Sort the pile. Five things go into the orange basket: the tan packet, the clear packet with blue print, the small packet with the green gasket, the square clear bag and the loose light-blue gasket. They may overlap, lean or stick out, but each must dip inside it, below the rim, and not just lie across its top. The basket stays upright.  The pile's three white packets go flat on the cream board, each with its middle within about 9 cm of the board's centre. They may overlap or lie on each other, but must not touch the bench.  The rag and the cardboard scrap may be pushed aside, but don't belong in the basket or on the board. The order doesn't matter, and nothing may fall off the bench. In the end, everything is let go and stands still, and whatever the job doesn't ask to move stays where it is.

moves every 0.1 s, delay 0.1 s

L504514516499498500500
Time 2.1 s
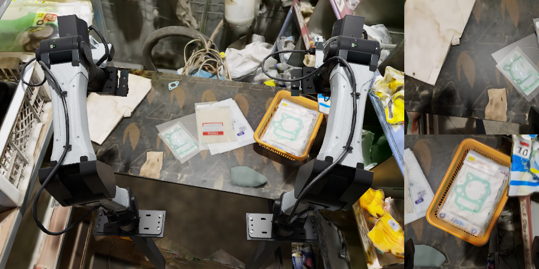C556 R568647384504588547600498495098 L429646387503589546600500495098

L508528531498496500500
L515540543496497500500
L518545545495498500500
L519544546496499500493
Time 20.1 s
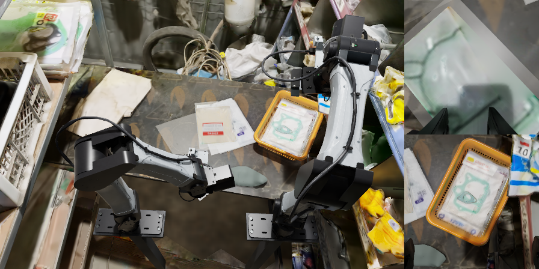C556 R568647384504588547600498495098 L487719354494584554600509497033

L522458491525520521500
L528464487521522523500
L527469484518523524500
L526474481516523524500
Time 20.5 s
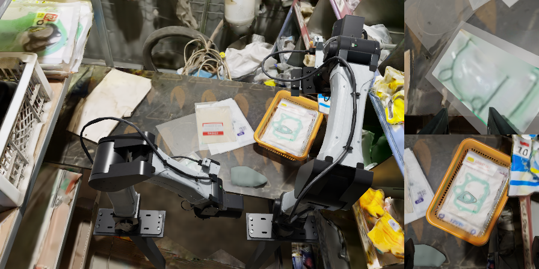C556 R568647384504588547600498495098 L486711349480566573586547481033

L524479479514524526506
L523484476511525527506
L521491473508526529505
L519496470505527532500
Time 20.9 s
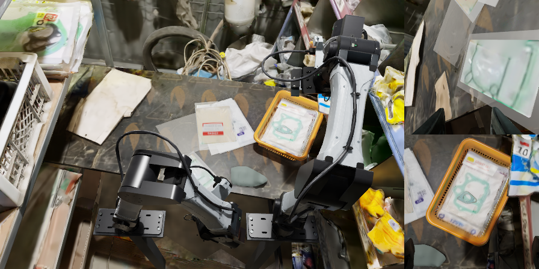C556 R568647384504588547600498495098 L487706343477545586552581473039

L517505469504526531500
L515511468504525529500
L515521474507517516500
L515527479510510502500
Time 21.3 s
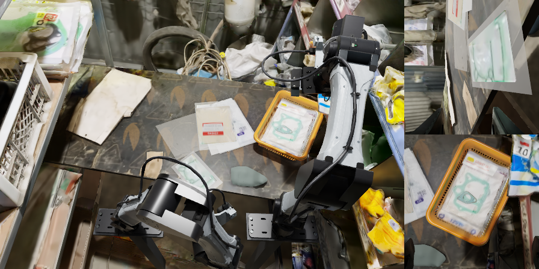C556 R568647384504588547600498495098 L488709335485529595509596472040

L513532485510506499500
L511532488510504499500
L511520489505503497500
L511510490501503494500
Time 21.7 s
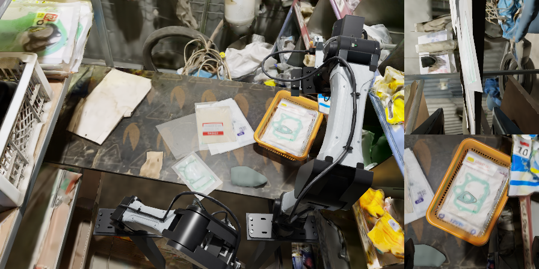C556 R568647384504588547600498495098 L488719333488513598495599487040

L511501490497502491500
L511500490497502492500
L510500491497502493500
L510500491497502493500
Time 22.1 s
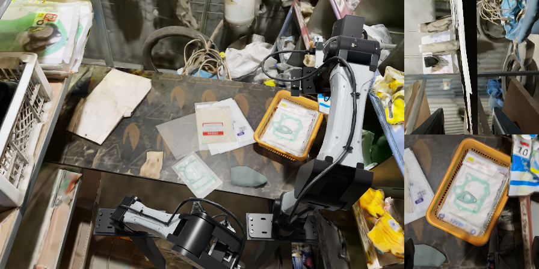C556 R568647384504588547600498495098 L488720332489511599496599488040

L508500493497502495500
L506499495498501496500
L504499496498500497500
L503499498498500497500
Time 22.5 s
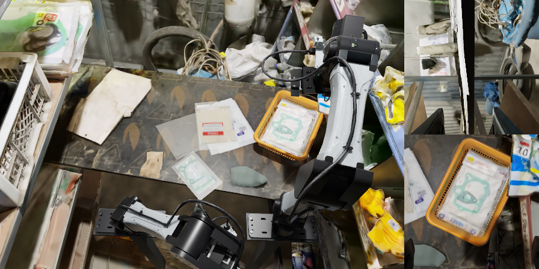C556 R568647384504588547600498495098 L490721331491513599499599487040

L502499499
hold
hold
hold
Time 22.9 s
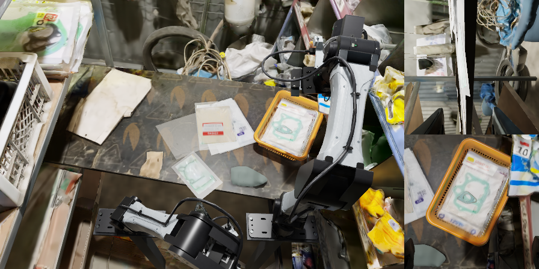C556 R568647384504588547600498495098 L491721330492514599501599486040

hold
L502499510501502501500
L504498519501504502500
L502497527502504504500
L499495532502503506500
L497496532502502505500
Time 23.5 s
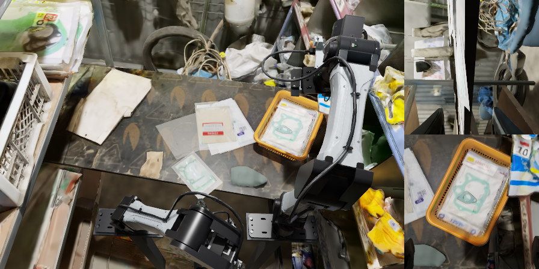C556 R568647384504588547600498495098 L492721335494515599503599485040

L496496531502502505500
L495494520502500504500
L493491510501499503500
L495490503501499502478
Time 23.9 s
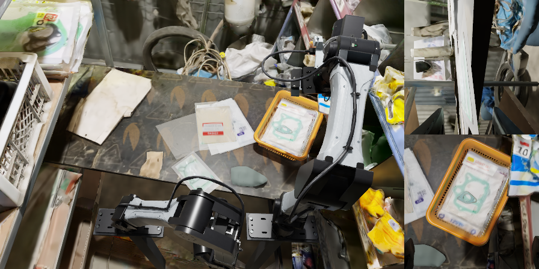C556 R568647384504588547600498495098 L491721342493515599503599485040

L494488502501499502478
L495478503501500504472
L496467503501501506482
L498455510498505511500
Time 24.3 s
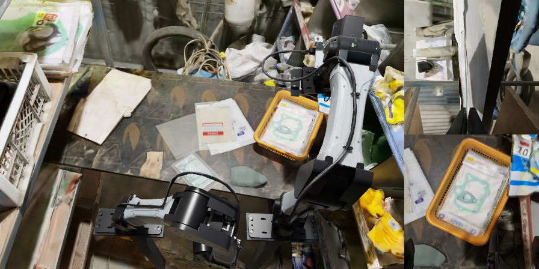C556 R568647384504588547600498495098 L491715342493515599502599485003

L499450517496508516500
L498453525495510521500
L497461528495511524500
L493469527494513530500
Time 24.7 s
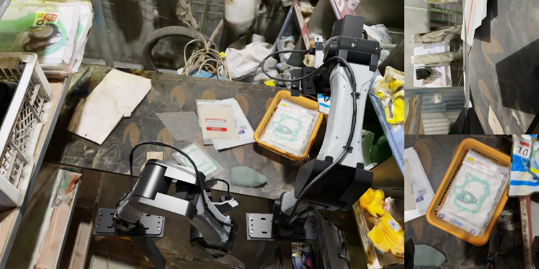C556 R568647384504588547600498495098 L491700347498523597501597477002

L491474525494513535500
L490474524496508518500
L490476524496502498500
L490487517498500497500
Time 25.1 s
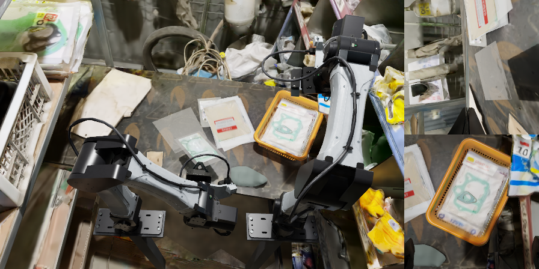C556 R568647384504588547600498495098 L492690354506533594498595468002

L490498509499500506500
L491509504500501512500
L492511503500500510500
L493510503500499508500
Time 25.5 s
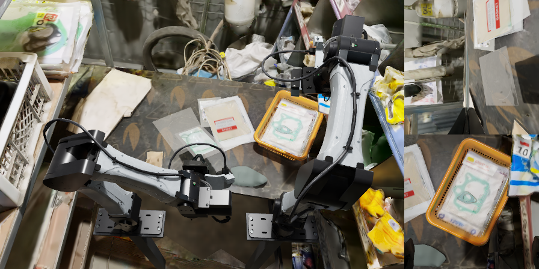C556 R568647384504588547600498495098 L491685357508534594502594466002

L494508503500499507500
L495507502501499506500
L496505501501499504500
L498503501
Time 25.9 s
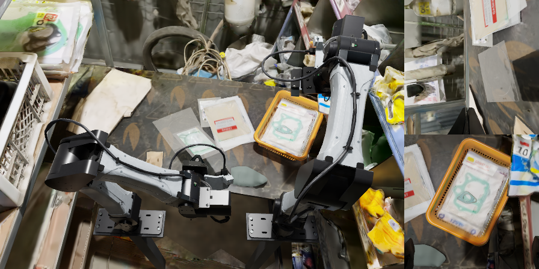C556 R568647384504588547600498495098 L490687357506534594497594466002

hold
hold
hold
hold
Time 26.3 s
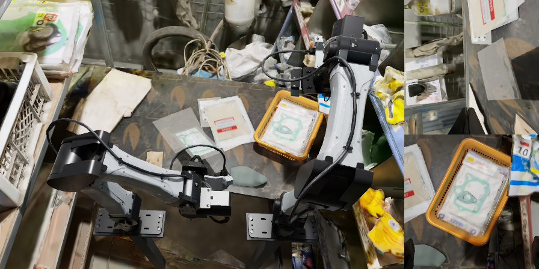C556 R568647384504588547600498495098 L489688357505534594496594466002

L518501507498513515500
L536502513496527531500
L547498518496534531500
L556498518495537524500
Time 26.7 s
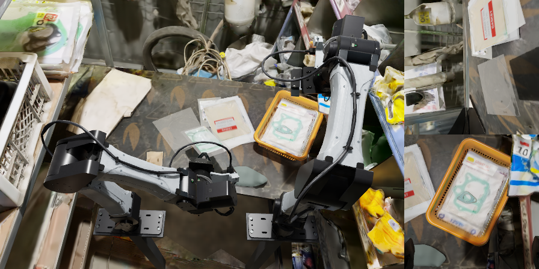C556 R568647384504588547600498495098 L497688361513535593495594465002

L568497521493539516500
L575497520493541511500
L581495519493541508500
L587484519493541502500
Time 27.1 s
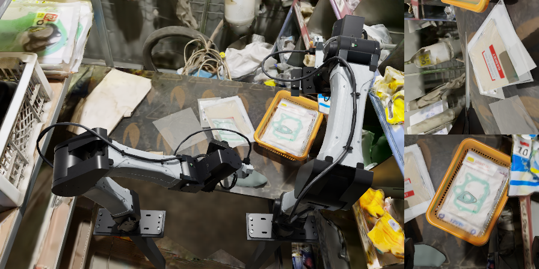C556 R568647384504588547600498495098 L514688371533543584476590463002

L587477520494540499500
L586475521495539497500
L585474521496538497500
L583473520496538497500
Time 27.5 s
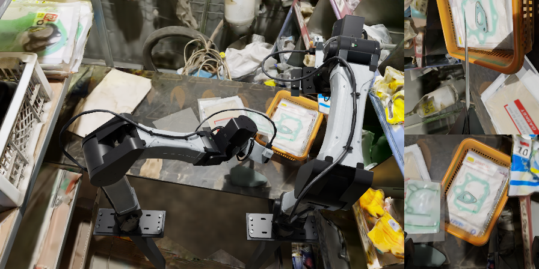C556 R568647384504588547600498495098 L536685382554550567464586464002

L576480521497534498500
L570486522498530497500
L547506515499520497500
L526523508500510497500
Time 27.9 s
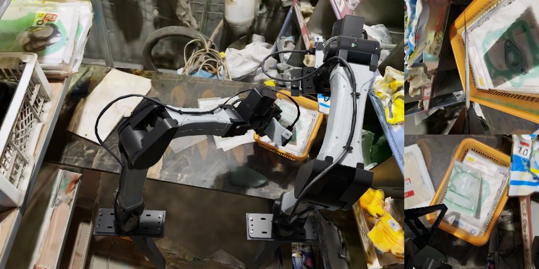C556 R568647384504588547600498495098 L557685394568555549455584469002

L513525501501505497500
L508525498501504498500
L504519495500504500500
L504512495499504501500
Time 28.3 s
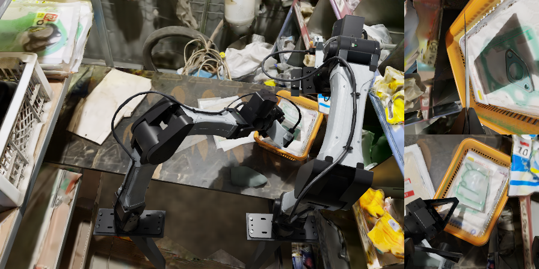C556 R568647384504588547600498495098 L560692396571552548456585471002

L503513495496504505500
L502523494493504510500
L501530493491504514521
L500541492489504516521
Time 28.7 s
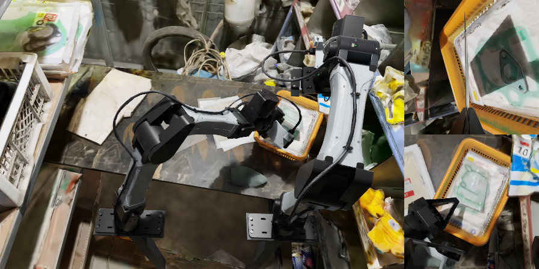C556 R568647384504588547600498495098 L560693396569555547454584470001

L502534494492504511513
L511502500499504501500
L516480503503504495500
L515478503503504495500
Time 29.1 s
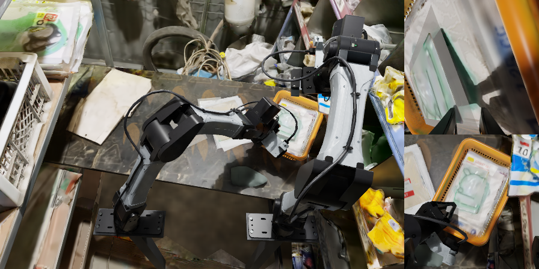C556 R568647384504588547600498495098 L556709393557573539439569460021

L513482501502504496500
L513483501502504496500
L510487500501504496500
L506494497500503498500
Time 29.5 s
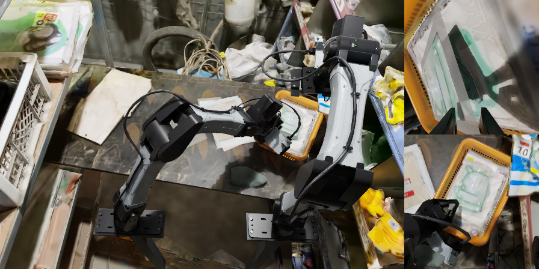C556 R568647384504588547600498495098 L558705395559570540441571462021

L504497497
L503497498
L503498499
L502499499
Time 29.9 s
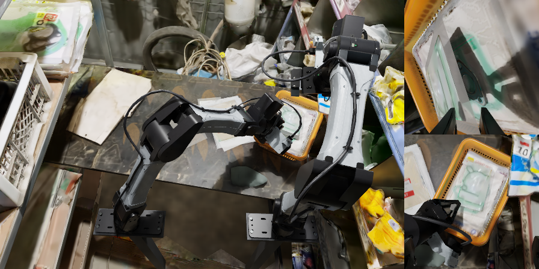C556 R568647384504588547600498495098 L559705394560570539441572463021

hold
hold
hold
L490495493
L480491487500501500500
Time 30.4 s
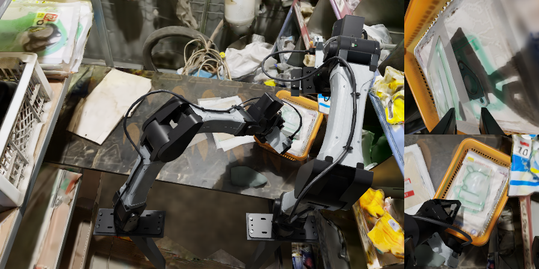C556 R568647384504588547600498495098 L560704394561569538441572463021

L468482483500499500500
L462470482499498499500
L455466492495484493500
L446473502491470489500
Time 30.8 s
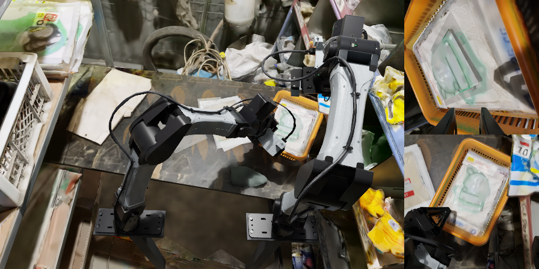C556 R568647384504588547600498495098 L552699389561570538441572463021

L440492512485455485500
L439506517483446483500
L440514517482443482509
L440515516483443481509
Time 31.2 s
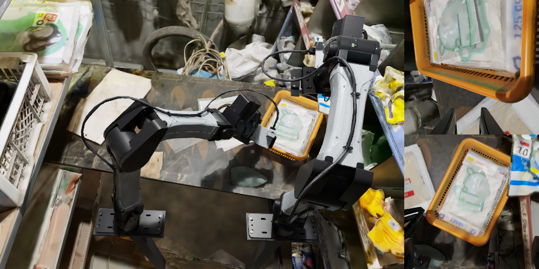C556 R568647384504588547600498495098 L538695391554568551470571437023

L441512516484443480509
L442509515485444479506
L442509513486445479508
L442511511486446480506
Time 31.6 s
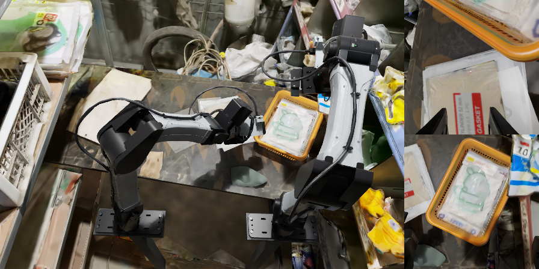C556 R568647384504588547600498495098 L524700395535571561519559421036

L443513510486446480508
L444512509486446480506
L446511509486446480508
L450509510487447480506
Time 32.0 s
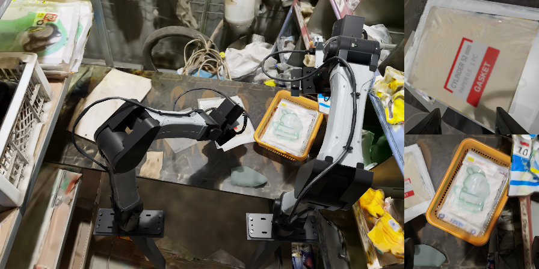C556 R568647384504588547600498495098 L508706397514579560564539433046

L455506513489447479508
L458508513489448480506
L458513511487448481508
L459517509485449482506
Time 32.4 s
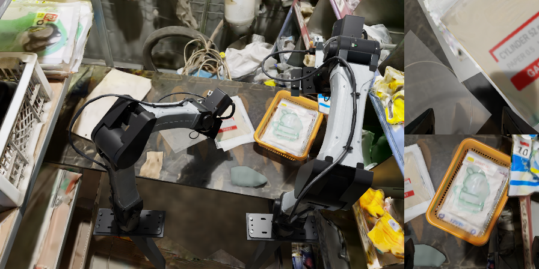C556 R568647384504588547600498495098 L493708401499587550594518471057

L460516509485450482508
L461515509485451482506
L465519508488458486508
L468523506489465489506
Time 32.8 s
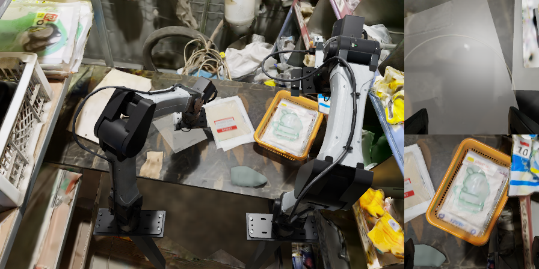C556 R568647384504588547600498495098 L479713404492595531598502519067

L477527502493480496507
L484528500496491501505
L491519498498497503500
L490514494497499504500
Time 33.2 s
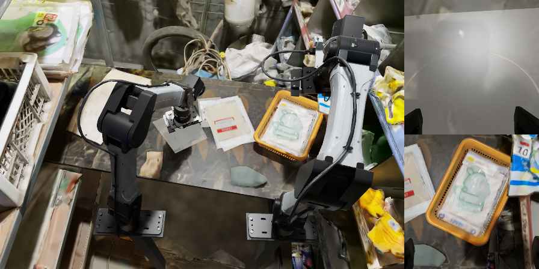C556 R568647384504588547600498495098 L474719408493597524592497539075

L490511492497499503500
L490510492497499503500
L490510492497499503500
L490510493497499504500
L490509493498499504500
L492507494498499503500
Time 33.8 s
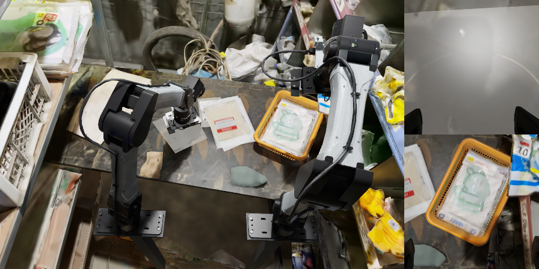C556 R568647384504588547600498495098 L473720407493597524592497539075

L493505495499499503500
L494505495
L495505495
L496505495
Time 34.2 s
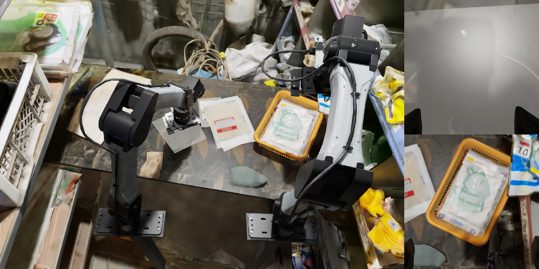C556 R568647384504588547600498495098 L473721407491597524592499539075

L496504495
L496504495
L496504495
L496504495
L496504495
L496504495
L496504495
L496504495
L501505483
L506505472499497501500
L512505461
L519506455497499500500
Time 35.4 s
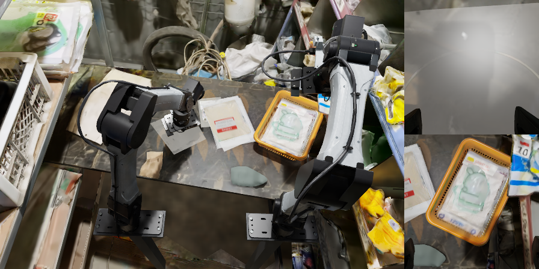C556 R568647384504588547600498495098 L472721404489596525591499541075

L523505453497501499500
L523505452497501498500
L522505452497501498500
L522505452497501499500
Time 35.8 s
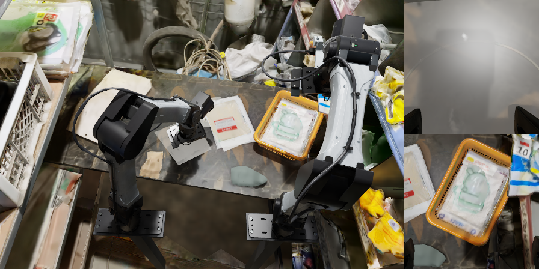C556 R568647384504588547600498495098 L478721392489596526592500540075

L522505453497501499500
L522505453497501498500
L521504451496500498500
L521505450495500497500
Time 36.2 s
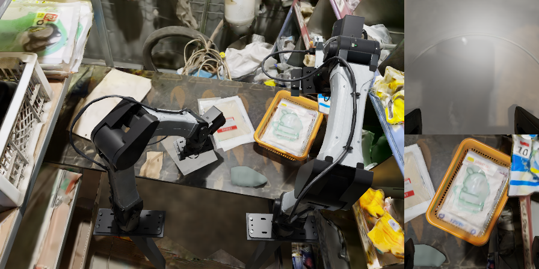C556 R568647384504588547600498495098 L484721380489595529593499537075

L521505449495499497500
L521504449494499497500
L520504451495499498500
L518503453497499498500
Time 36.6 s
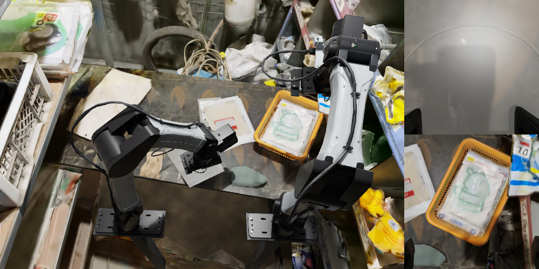C556 R568647384504588547600498495098 L490721369490595530594499534075

L510488471509500503500
L502474488521500507500
L499466494526512515500
L503460499529522520500
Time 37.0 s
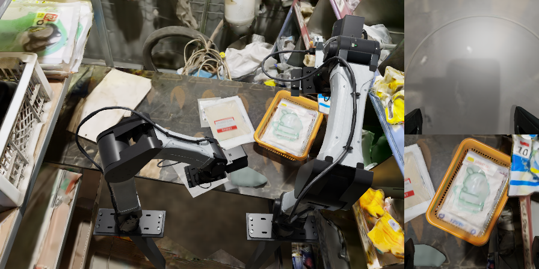C556 R568647384504588547600498495098 L491719357483591537595506529075

L507462495526530524494
L512465493523534526494
L513471490520535528489
L513473488519535528492
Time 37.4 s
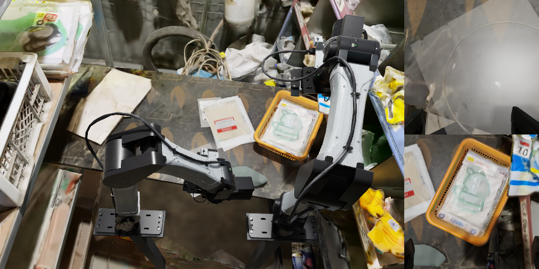C556 R568647384504588547600498495098 L488712352472574562594533503068

L513475486518536528489
L512477483517536528492
L509483480515536530490
L504489477513535532493
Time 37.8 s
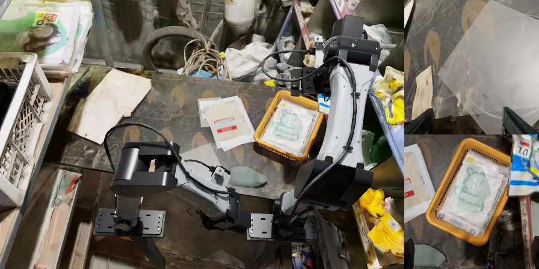C556 R568647384504588547600498495098 L488706346477553582572565478054

L498495475510535535491
L496499472508534537494
L495505470508532535493
L494510469508531533500
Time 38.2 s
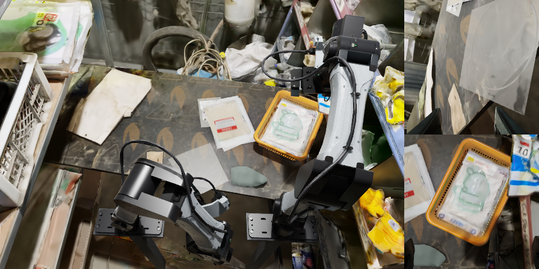C556 R568647384504588547600498495098 L485706338492537593530589467043

L497519476510521518500
L500526482512513504500
L501533489513506500500
L504534490513504500500
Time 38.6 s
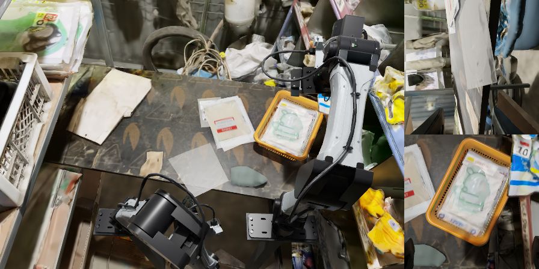C556 R568647384504588547600498495098 L482713332505523597498597477040

L509523490507503497500
L510510491502503494500
L509501492498503492500
L509500492498502494500
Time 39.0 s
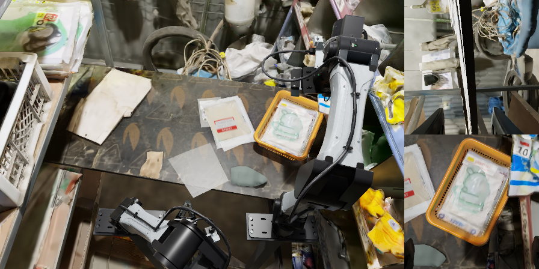C556 R568647384504588547600498495098 L482721332506513599494599487040

L508500492498502495500
L508500492498502495500
L506499494499502496500
L504499496499501497500
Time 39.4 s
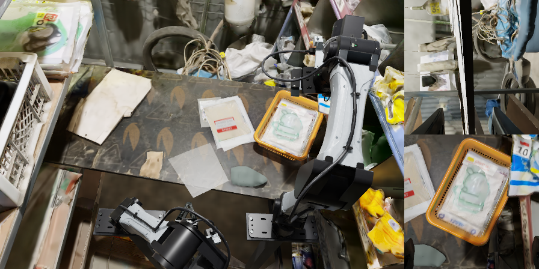C556 R568647384504588547600498495098 L483721330508514599496599486040

L503499498
L502499498
hold
hold
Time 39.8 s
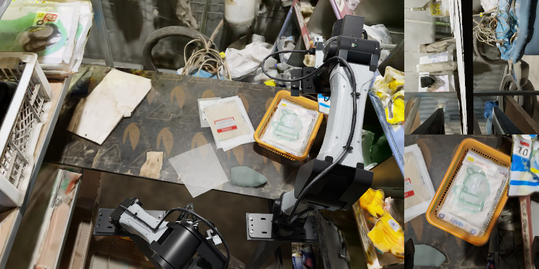C556 R568647384504588547600498495098 L483721330509514599498599486040

hold
L506498510501503501500
L512497521502507503500
L511496531503507505500
L508494537504505509500
